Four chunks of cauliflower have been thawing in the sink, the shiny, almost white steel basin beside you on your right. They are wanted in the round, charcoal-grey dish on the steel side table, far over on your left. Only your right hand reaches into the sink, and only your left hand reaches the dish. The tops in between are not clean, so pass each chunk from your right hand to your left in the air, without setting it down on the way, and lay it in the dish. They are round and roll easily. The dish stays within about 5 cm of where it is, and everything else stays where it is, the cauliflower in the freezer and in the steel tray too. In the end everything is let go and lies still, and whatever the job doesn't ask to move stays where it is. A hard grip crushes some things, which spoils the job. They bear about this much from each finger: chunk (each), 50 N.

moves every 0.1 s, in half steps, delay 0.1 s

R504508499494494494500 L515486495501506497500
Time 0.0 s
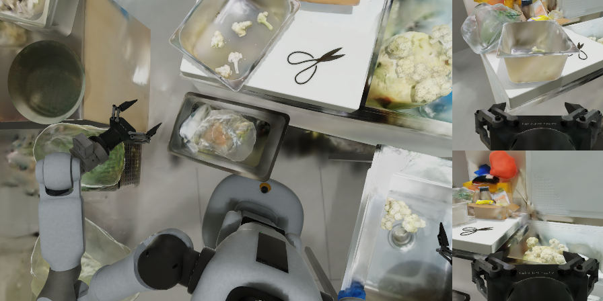C584 R635710208494525597600501506102e567724098 L420711285555556561573502432102e374681151

R507516496490488489500 L529472493505512496500
R513524494486484482500e550438454 L541458491506516494500e487462506
R515530493481482479500e557422448 L551450490508518493500e483452507
R508526493483486487500 L533470491503512497500
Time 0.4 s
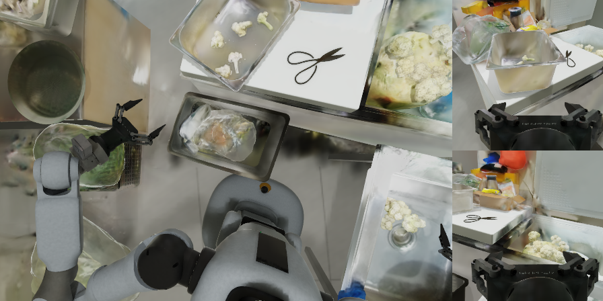C584 R636713208489533594598491515102e573718093 L427704284563552558567501426102e373677152

R508524493486486488500 L535468491503514495500
R512528492484484482500e546438474 L546456492506518494500e485474519
R511520494487488485500e539436471 L534464495507514496500e487466513
R508524493485486486500 L534470493503512495500
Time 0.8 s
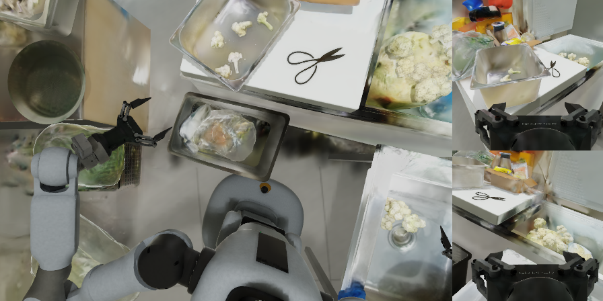C584 R638717207484545588595482527102e582707088 L435697282571547552559502419102e370673155

R512526492484482482500 L546456493504516492500
R511518494487488485500e536446488 L534466495504514494500
R513520494487488485500e536438486 L535464497504514494500e487486525
R511528490481482481500 L545454496504518492500e484484535
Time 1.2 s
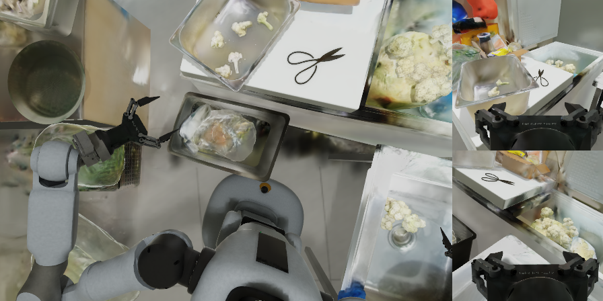C584 R640722206481555581589475538102e590698086 L443690281578543546550501414102e368671159

R511520494487486485500 L534466495503514495500
R511518494487486485500 L533466498504512494500
R514526491483484480500e538440500 L546456498506516492500
R510516497487486485500e530438496 L537464498504514492500
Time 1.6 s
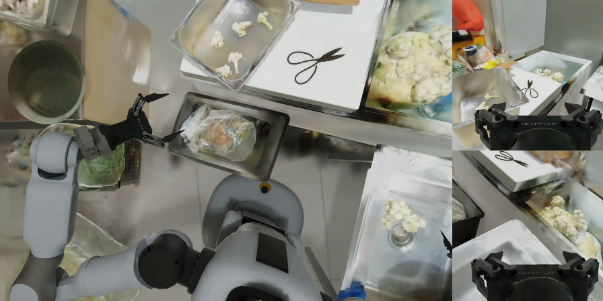C584 R643726204480566573580469551102e596690086 L451682280585538538540501409102e366669166

R508522491486486488500 L534464500502514493500
R514526491484484482500 L544454498503518491500e487488550
R511518494487488485500 L534464500504514494500e490486539
R507516496487486485500e525456507 L532468502503512495500
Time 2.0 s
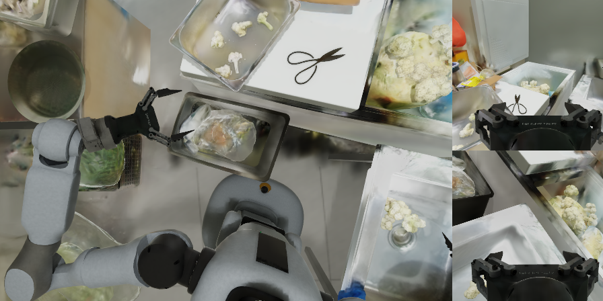C584 R645731203481575563571466562102e602681087 L460674279590532528530501404102e363668175

R510524493483480480500e528450510 L544454500501516491500
R507520496487484485500 L535464499502514493500
R508518498487486485500 L532464502502512493500
R513524494483484480500 L545454502501516491500
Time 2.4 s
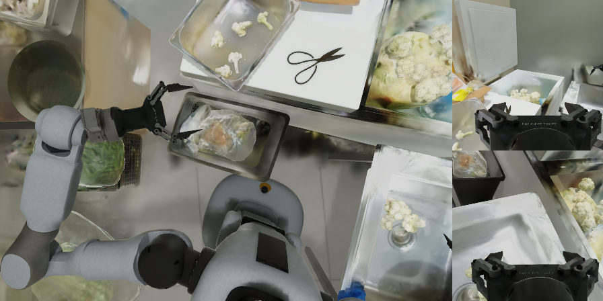C584 R647735201484583553559465572102e607674089 L467667279594527519520500402102e362667185

R506514498489486487500e518470511 L536464501502514493500
R505516496487484487500e518466511 L533464504502514493500
R511526490483482480500 L542454505501516491500
R508518498489486485500 L535464503502512493500
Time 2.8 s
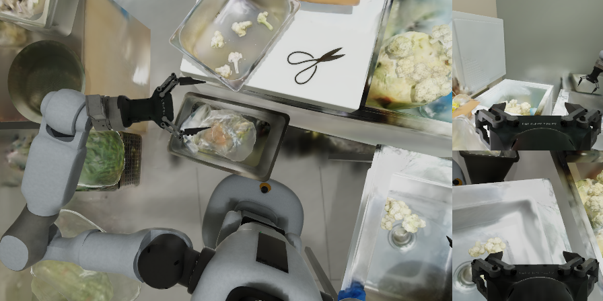C584 R650739200489590543547466582102e611670092 L476659280597522509509500400102e361666196

R504516499487486487500 L533462506501512491500
R511522494484482482500 L542454507501518489500
R504516499487486485500 L535466503500514494500
R503516497490488489500e513480513 L525470507500510494500
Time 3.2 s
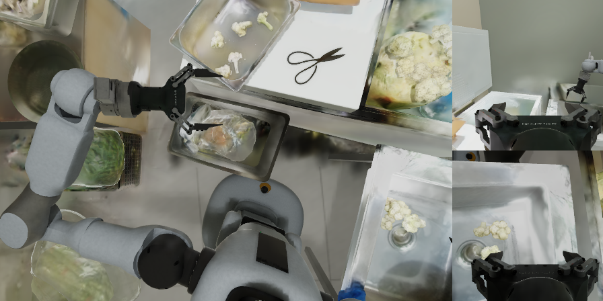C584 R652743199496594533534470589102e614667095 L484651280599516498498500400102e363664209

R505516496489486487500e513482513 L527468506500510494500
R505516496490488489500 L529470505500510494500
R502512499493490492500 L521474506501508496500
R500508500494494496500 L512484505499506498500
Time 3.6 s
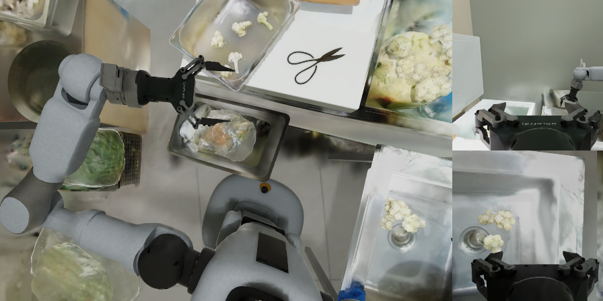C584 R654746198502596526524474593102e616665097 L490646281599512491491500400102e365663218

R500508500494496496500 L509484503499504498500
R502508499494494496500 L511486501501504496500
R499508498496494495500 L511486501
R499506498497496497500 L507490502499504498500
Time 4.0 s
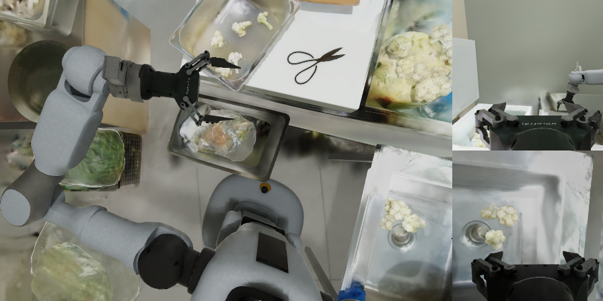C584 R655747198505597523520476595102e618664098 L492643281599510488488500401102e366662222

R497506499497498499500 L507492502
R499506498497498497500 L508492504499502498500
R501506497497496497500 L507490502499504498500
R498506501497496497500 L507490502
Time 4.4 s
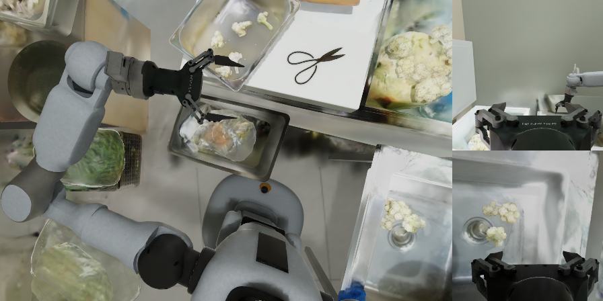C584 R655748197507597521518478596102e618664099 L494642282598509485485500401102e367661225

R498504501 L504494501
R496502501 L500496500
L500496500
L500496500
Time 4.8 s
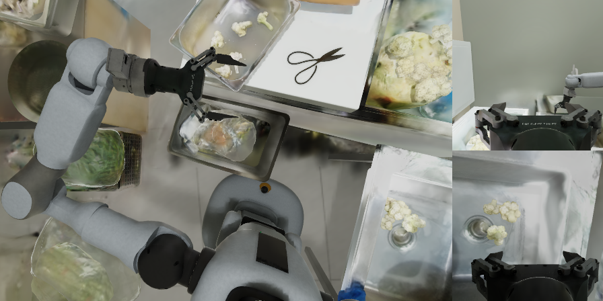C584 R655748197508598521516478596102e618664099 L495641282598509484484500401102e368661226

L500496500
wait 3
R494522500496492501500
R487544498492482501500
R482562495488478502500
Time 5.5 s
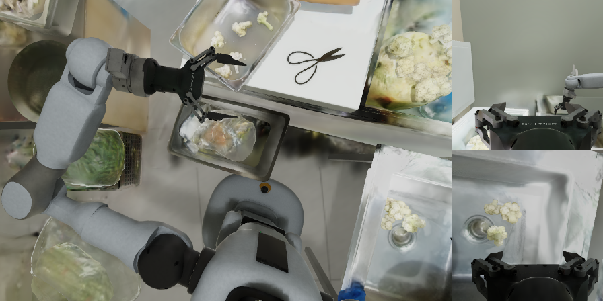C584 R654751198507598519512480597102e619663101 L495641282598509484484500401102e368661226

R479568494486476502500
R481564494486480502500
R482564495489480504500e523508532
R484568495488478502500e524508536
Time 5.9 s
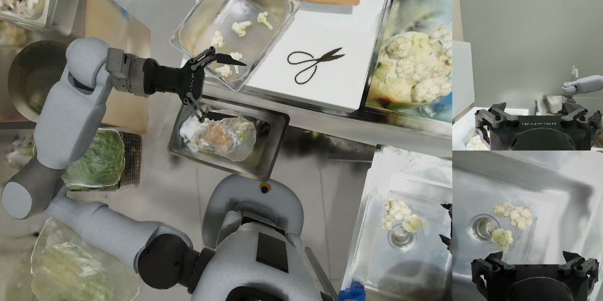C584 R650764197503599511496489599102e624662107 L495641282598509484484500401102e368661226

R484568497488480502500
R489540499494488502500
R492542496494490502500
R492554496494488500500
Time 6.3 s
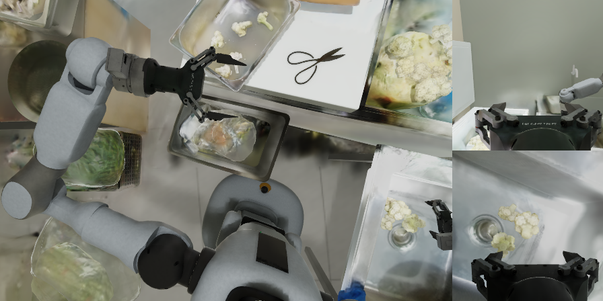C584 R647776197501600506484495598102e629662114 L495641282598509484484500401102e368661226

R489556493492488501500
R494544494492492501500
R499528496496494501500
R499522498
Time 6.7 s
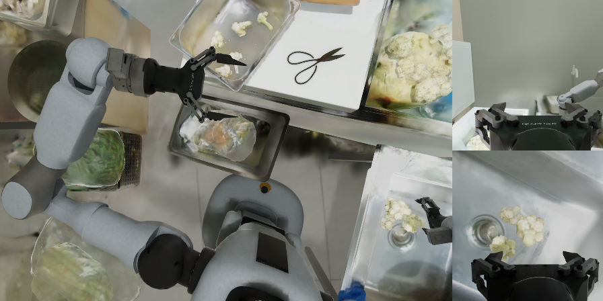C584 R645785197500600501476499597102e632662122 L495641282598509484484500401102e368661226

R501522496497498499500
R501522497
R499518498
R503514497
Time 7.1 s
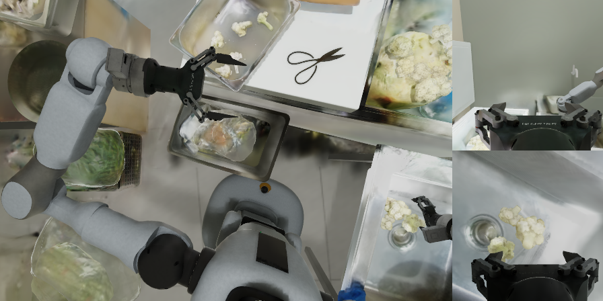C584 R644789197500600501474499597102e634662125 L495641282598509484484500401102e368661226

R501510497
R502510499498498501500
R501510497
R502510499
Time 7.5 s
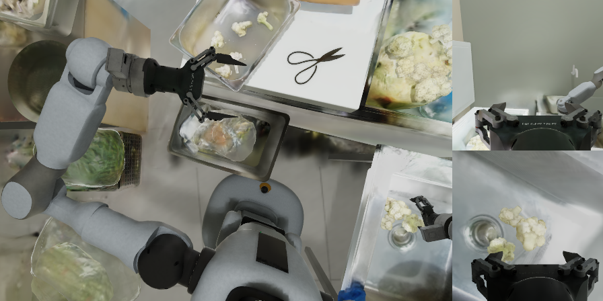C584 R644792197500600500474500596102e634662126 L495641282598509484484500401102e368661226

R501508497
R504504499
R504502499
hold
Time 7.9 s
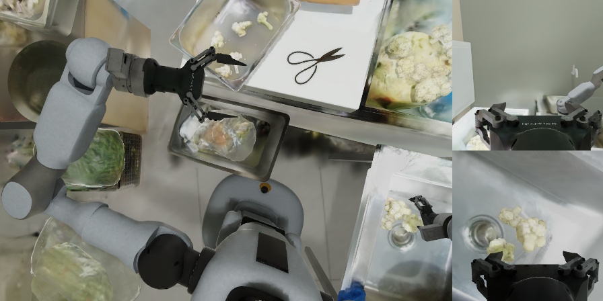C584 R644793196500600500473500596102e635662128 L495641282598509484484500401102e368661226

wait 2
R491518497501512496492
R477538495501522491492
R465550490500520494492
R467550490499516496500
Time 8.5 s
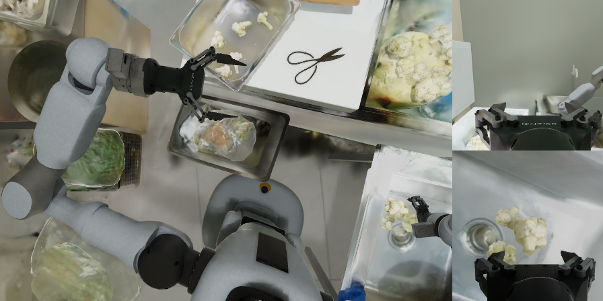C584 R643798196505600501484500599096e636662130 L495641282598509484484500401102e368661226

R480552492499510498500
R490556495e515496567
R500550494e515492571
R511538496
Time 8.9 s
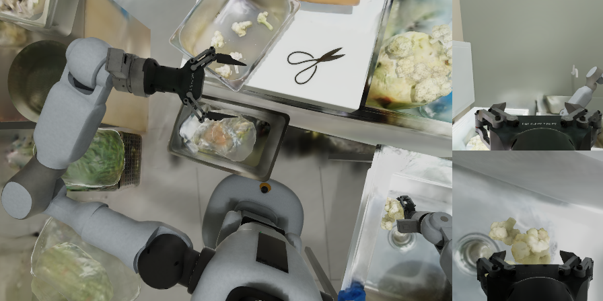C584 R638809195505600501490500600093e638663140 L495641282598509484484500401102e368661226

R508530499
R503526497
R501520497e503494543
R501514497e503490543
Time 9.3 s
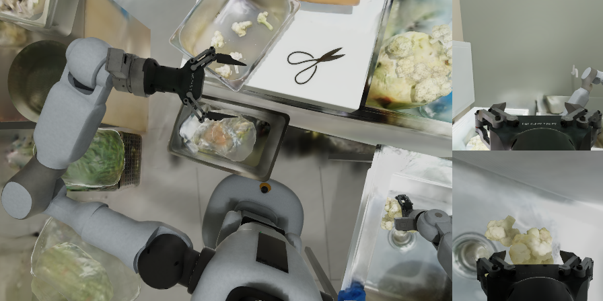C584 R639815195506600501490500600093e639663148 L495641282598509484484500401102e368661226

R506504500499500498492
R504500501500502500492
R501500502500502500484
R501500502500500500484
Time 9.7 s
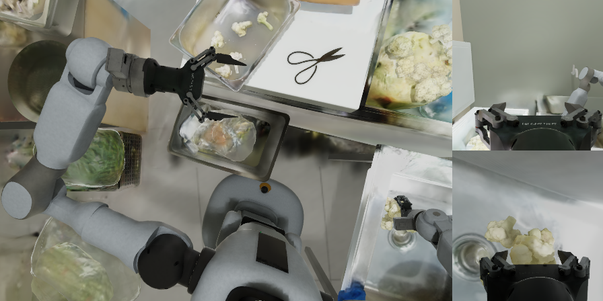C584 R640816195506600500490500600085e639662153 L495641282598509484484500401102e368661226

R501500502500500500484
R500500500500500500484
R500500500500500500484
R500500500500500500492
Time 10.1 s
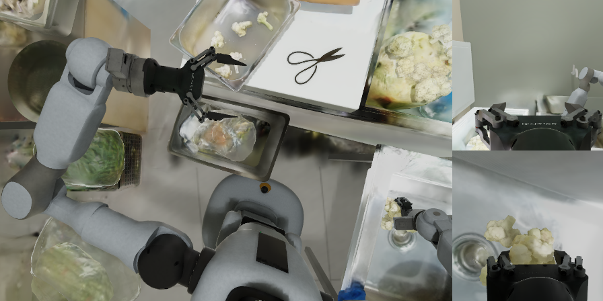C584 R640816195506600500490500600072e639662153 L495641282598509484484500401102e368661226

R500500500500500500492
R500500500500500500492
hold
R500492500
R500484500
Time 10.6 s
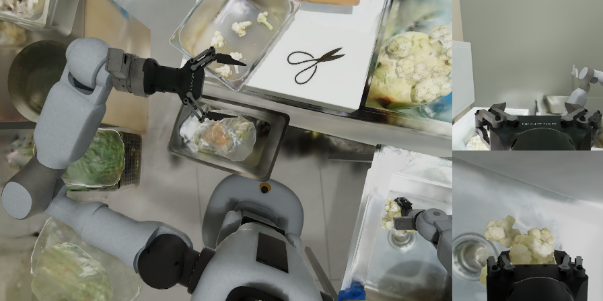C584 R640816195506600500490501600072e639662152 L495641282598509484484500401102e368661226

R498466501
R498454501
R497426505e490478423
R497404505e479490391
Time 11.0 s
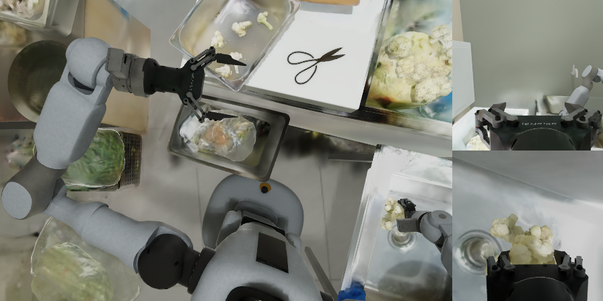C584 R640808194507600499490502600071e638660144 L495641282598509484484500401102e368661226

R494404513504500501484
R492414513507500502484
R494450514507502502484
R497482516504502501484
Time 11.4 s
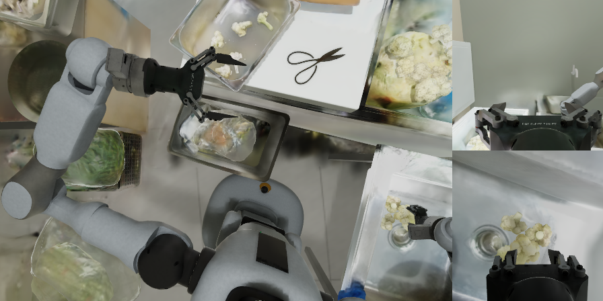C584 R640792194506600500490501599052e633662124 L495641282598509484484500401102e368661226

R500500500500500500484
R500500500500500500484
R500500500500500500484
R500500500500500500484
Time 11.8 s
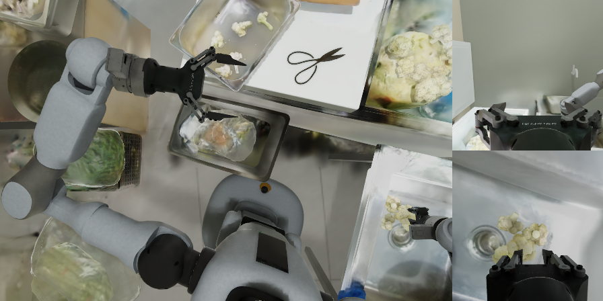C584 R640790195506600501490500600031e632663122 L495641282598509484484500401102e368661226

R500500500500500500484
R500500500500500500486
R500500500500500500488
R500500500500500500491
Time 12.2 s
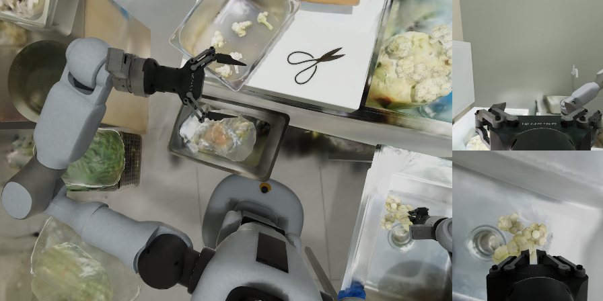C584 R640790195506600501490500600010e632663122 L495641282598509484484500401102e368661226

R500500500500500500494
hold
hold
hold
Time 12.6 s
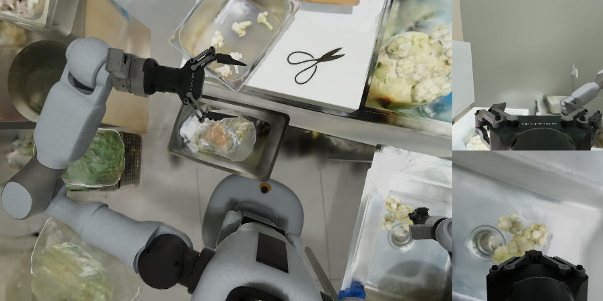C584 R640790195506600501490500600000e633663122 L495641282598509484484500401102e368661226

R513508494501508502540
R524518490501516502540
R539526483499522503540
R542528480497524503540
R546528479499522503540
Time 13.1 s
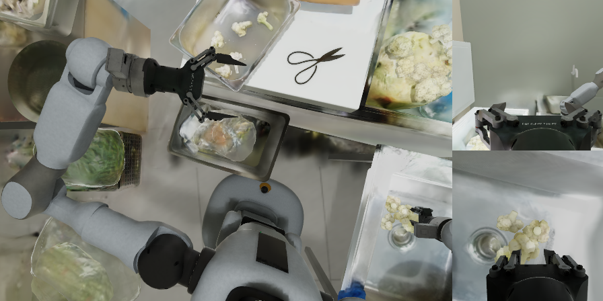C584 R644794194503600501503499600046e634662124 L495641282598509484484500401102e368661226

R540524481499518503540
R532520481498516501534
R525516488498512501521
R518514490498510501510
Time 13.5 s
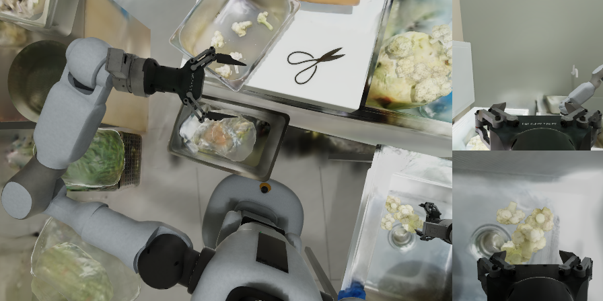C584 R651799191501600500516499599095e635660129 L495641282598509484484500401102e368661226

R518510490498508501500
R514508491500506500500
R511506494500504500500
R507506496499506503500
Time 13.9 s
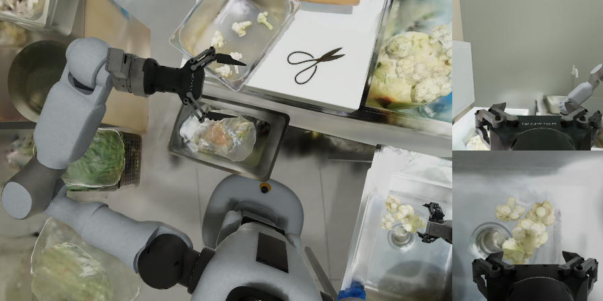C584 R654800190501600500521500598101e636659132 L495641282598509484484500401102e368661226

R509506495
R511506494500504500500
R508506493
R505504496
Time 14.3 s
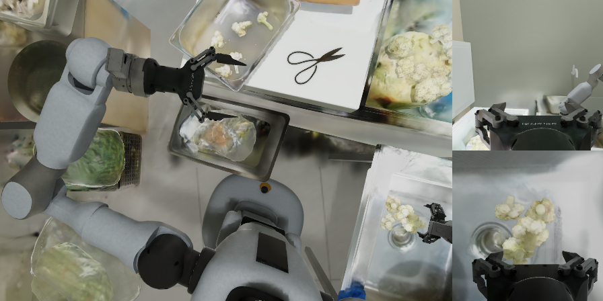C584 R655801189500600500524500597101e636658134 L495641282598509484484500401102e368661226

hold
hold
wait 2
R485520501500510500500
R474538504500520500500
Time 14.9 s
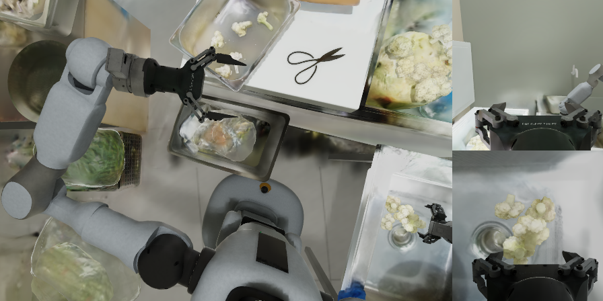C584 R655802189500600500527500596101e637658135 L495641282598509484484500401102e368661226

R470548499498516501500
R474550498497514499500
R487550498497508499500
R492546496
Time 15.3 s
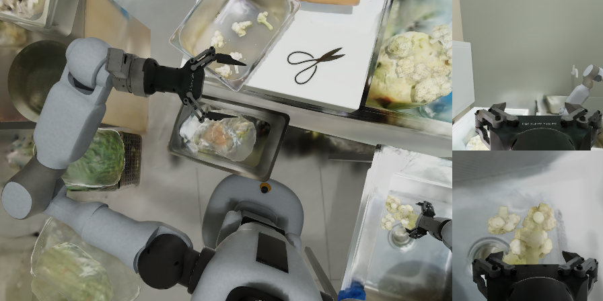C584 R650812190500600500538500592101e639659146 L495641282598509484484500401102e368661226

R501534496
R501528497
R503524501
R501522502e500504544
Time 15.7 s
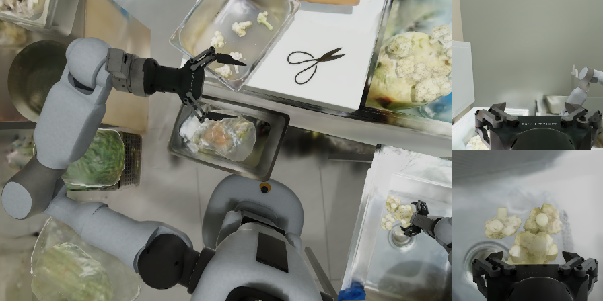C584 R650819189500600500538500592101e639662154 L495641282598509484484500401102e368661226

R500514500e499500542
R503512497
R504510499
R500510500
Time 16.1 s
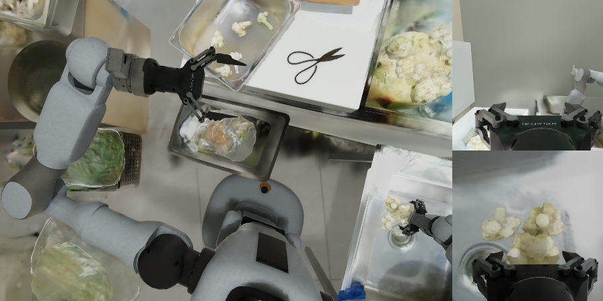C584 R650822189500600500538500592101e639663160 L495641282598509484484500401102e368661226

R499510503
R499506503e497498530
R501506502e498498532
R504508501
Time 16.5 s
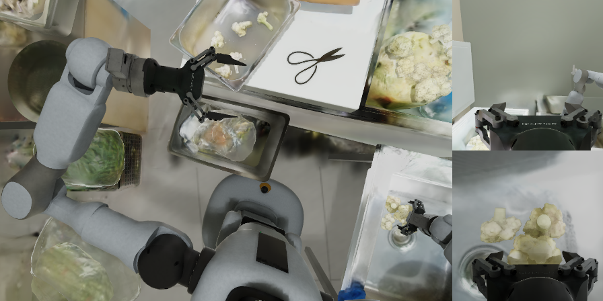C584 R649824189500600500539500592101e639663164 L495641282598509484484500401102e368661226

R503506501
R499504498500502500492
R499500503500502500492e499498511
R501500502500500500484e499498511
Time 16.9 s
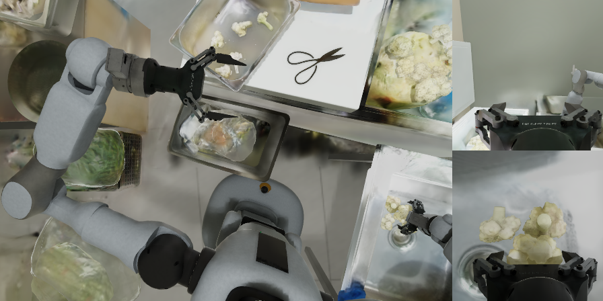C584 R650825189500600500539500592097e639664166 L495641282598509484484500401102e368661226

R501500504500498500484
R503500501500500500484
R500500500500500500484
R499500498500500500484
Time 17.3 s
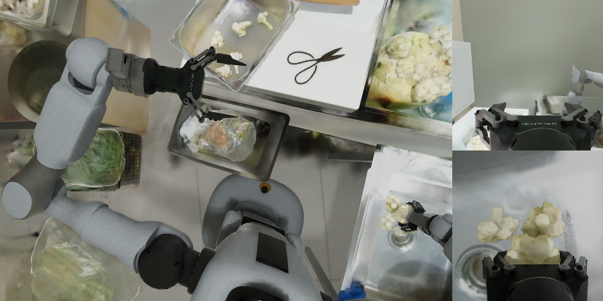C584 R650825190500600500539500592081e639664167 L495641282598509484484500401102e368661226

R499500498500500500492
R499500498500500500492
R499500498500500500492
hold
